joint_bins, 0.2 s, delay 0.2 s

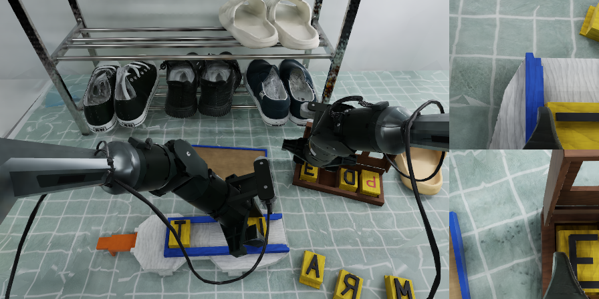R joints 30 108 -69 -36 36 74, 413 -163 63, 48 -15 -87, -31 -95 -1, 38. L joints -36 101 -57 -57 36 92, 246 -25 67, 1 -59 -81, -100 -3 0, 48. Camera 2 35 527, 69 0 -72, -1 -100 0

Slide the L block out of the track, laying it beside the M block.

128 130 129 125 125 131 107 128 128 128 128 128 128 122
